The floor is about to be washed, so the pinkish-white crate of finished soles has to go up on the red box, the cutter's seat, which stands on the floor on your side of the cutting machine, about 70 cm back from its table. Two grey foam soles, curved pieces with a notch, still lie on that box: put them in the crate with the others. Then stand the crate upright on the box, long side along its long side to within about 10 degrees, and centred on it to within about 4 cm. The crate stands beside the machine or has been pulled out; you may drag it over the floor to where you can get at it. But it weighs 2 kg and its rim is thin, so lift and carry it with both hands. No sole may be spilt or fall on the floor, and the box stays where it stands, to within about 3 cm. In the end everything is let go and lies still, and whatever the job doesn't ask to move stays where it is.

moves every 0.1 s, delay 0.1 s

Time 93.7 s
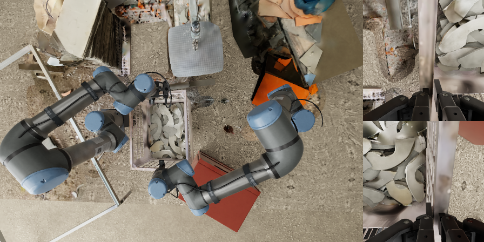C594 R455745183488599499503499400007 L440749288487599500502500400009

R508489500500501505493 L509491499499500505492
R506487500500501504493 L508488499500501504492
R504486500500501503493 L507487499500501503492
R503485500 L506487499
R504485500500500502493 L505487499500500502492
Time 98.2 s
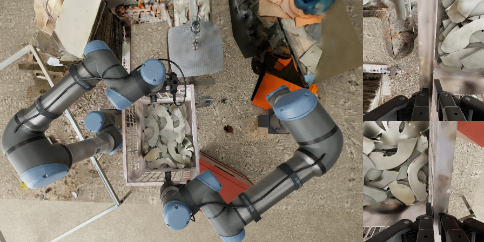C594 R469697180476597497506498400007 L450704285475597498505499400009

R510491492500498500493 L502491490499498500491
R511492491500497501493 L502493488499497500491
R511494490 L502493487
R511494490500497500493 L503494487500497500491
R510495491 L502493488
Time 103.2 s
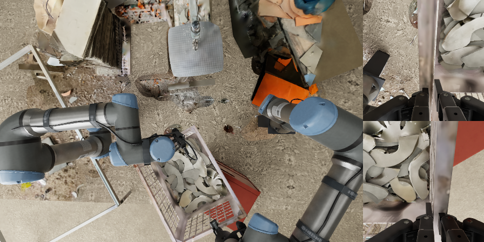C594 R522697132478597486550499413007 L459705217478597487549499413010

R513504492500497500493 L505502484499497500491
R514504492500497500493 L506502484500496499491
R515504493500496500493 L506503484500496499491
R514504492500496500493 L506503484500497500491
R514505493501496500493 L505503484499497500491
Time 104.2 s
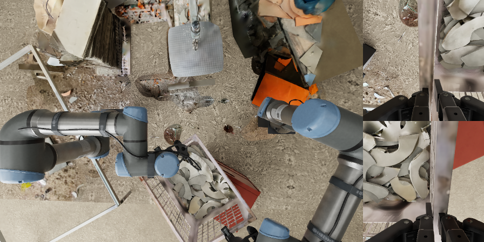C594 R535700125480597485559500419007 L463707203480597484558499419010

R515505494500496500493 L507503485500496500491
R515504495500497500493 L507503485500497500491
R515504495500497500493 L507503485500496500491
R515504494500497500493 L507502485499497500491
R515505495500496500493 L507503485500496500491
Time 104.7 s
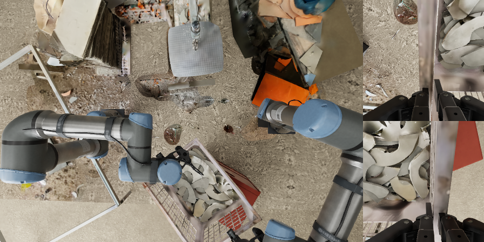C594 R541701122480597484562499422007 L465709197480597483562499422009

R515504495500496500493 L507503485500497499491
R516504496500496500493 L507503485500496500491
R516504496500497500493 L508502486499497500491
R516505496500496500493 L508502486499496500491
R515504496500496500493 L508503486500497500491
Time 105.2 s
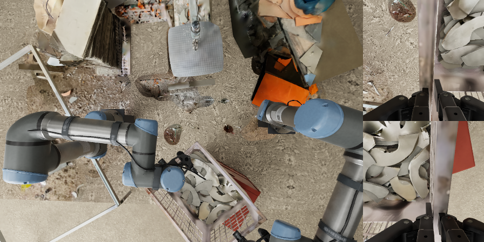C594 R549702120481597482567499426007 L468710190481597482567499426009

R515504496500496500493 L508503486500496500491
R516504496500497499493 L508503486500497500491
R515505496500497500493 L508503486500496499491
R516505496500496500493 L509502485500496500491
R516504496501496500493 L508502485500496500491
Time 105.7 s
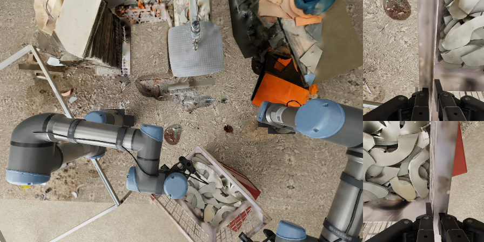C594 R556704118482597481571499430007 L472711183482597481571499430010

R515503496501496500493 L508502486499497500491
R515504497501497500493 L508503486499497500491
R516504497500496500493 L509503486500496500491
R516505497500496500493 L509503485500496500491
R515504497500496500493 L508503485500496500491
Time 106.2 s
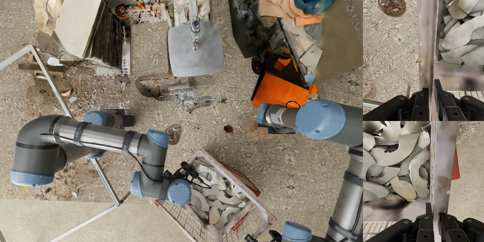C594 R562705117484597481575499434007 L475712177483597480575499433009

R514504496500497500493 L508502486500497500491
R514504496500497500493 L508502486500497500491
R515504497500497500493 L509502486500497500491
R515504497500496500493 L509502486499496500491
R515503497500496500493 L509502485499496500491
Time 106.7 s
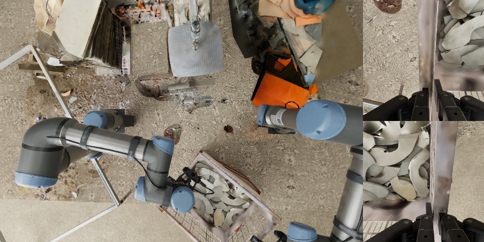C594 R569706115484597480578499437007 L478713171484597480578499437009

R514504497500496500493 L508502485500497500491
R515504497500497500493 L509502485500497499491
R514504497500497500493 L509502486500497500491
R514503497500497500493 L509502486500496500491
R514503497500496500493 L508502486500496500491
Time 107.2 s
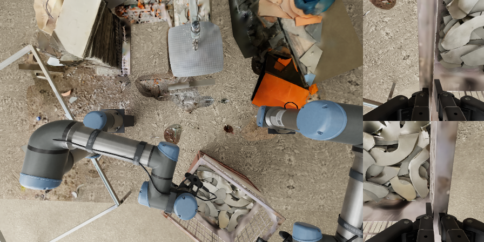C594 R575706113486597479581499442007 L482714164485597479581499441010

R514503497500496500493 L508502486500496500491
R514503497500496500493 L509502486499497500491
R514503497500497500493 L509501485499497500491
R514503497501497500493 L509502486500497500491
R514503497500497500493 L509501486500497500491
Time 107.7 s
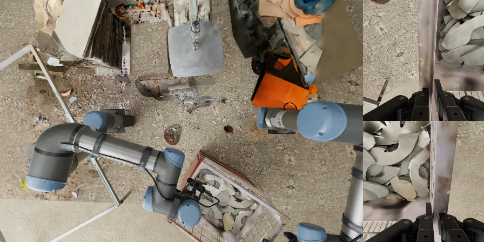C594 R581707112487597478584499446007 L485715158487597478584499446009

R512508498500497500493 L508506489500497500491
R509512498500497500493 L506510490
R508515498 L506513491500498500491
R508515498501498500493 L506514491500498500491
R507515499501498500493 L505512493
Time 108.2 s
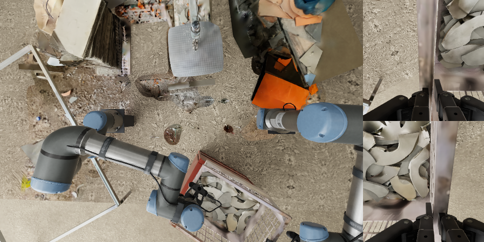C594 R586711111488597477586499450007 L489719153488597478586499449009

R503511499 L502509496
R501508499 L501506499
R500508500 L500505500
R500508500 L500505500
R500509500 L500505500
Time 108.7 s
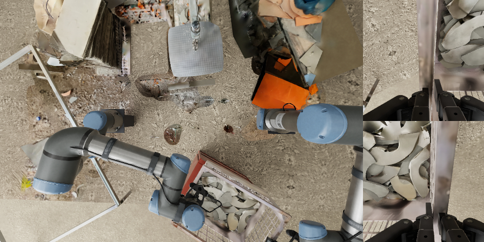C594 R587713111488597477587499451007 L489721152488597477586499450009

R500508500 L500505500
R500509500 L500506500
R500509500 L500506500
R500509500 L500506500
R500508500 L500505500
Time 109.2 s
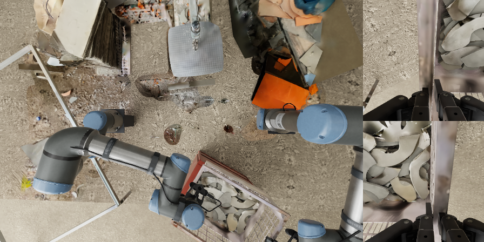C594 R587714110488597477587499451007 L489722152488597477586499450010

R500508500501500499518 L500505500500499500516
R500507500501500499518 L500504500500499500516
R500506500501500500540 L500503500500500500540
R501505501501500500538 L500501500500500501538
R501499501501500500540 L500495500500500501540
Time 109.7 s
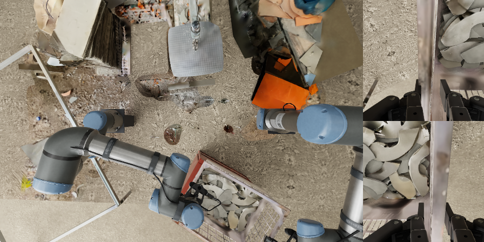C594 R587715110488597477587499450041 L489723152488597477587499450041

R501492501501500500531 L500488500500500500532
R500485500500500500518 L500483500500500500519
R500483500500500500505 L500482501500500500506
R501486500 L500485500
R500487500500500500511 L500486501500500499511
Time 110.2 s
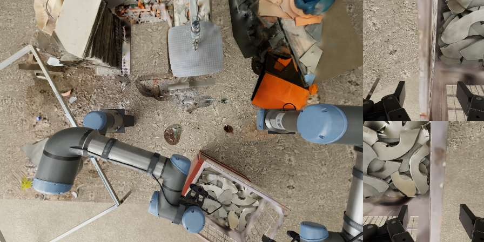C594 R587710111488597478587499450066 L489717152487597478587500450066

R500486500500500500511 L500485501500500499511
R500483500500500500510 L500482501500500500510
R500482500 L500482500
R500486500 L500486500
R500486500500500500511 L500488500499500500511
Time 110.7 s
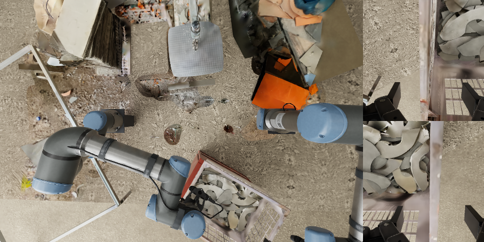C594 R587703110488597478587499450077 L489710152488597478587500450077

R500486501500500500511 L500486500499500500511
R500483501500500500511 L501483500500500499511
R500483501 L501482501
R500486500 L500486501
R500492500 L499492500
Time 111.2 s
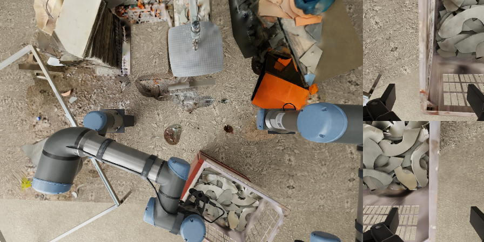C594 R587697111488597478587499450087 L489704152488597478587499450088

R500498500 L500497500
hold
hold
hold
hold
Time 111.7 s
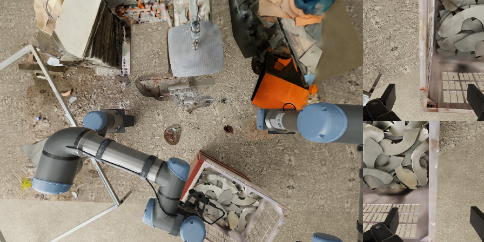C594 R587696111488597478587499450087 L489704152488597478587499450088

hold
hold
hold
hold
hold
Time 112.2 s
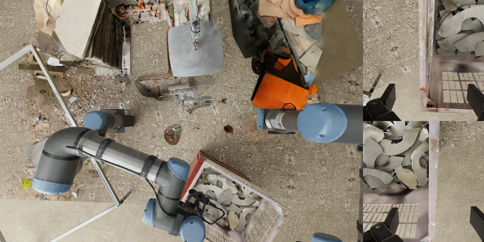C594 R587696111488597478587499450087 L489704152488597478587499450088

hold
hold
hold
hold
hold
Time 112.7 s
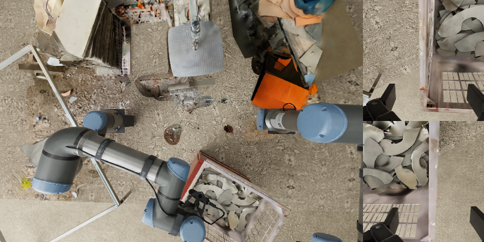C594 R587696111488597478587499450087 L489704152488597478587499450088

done
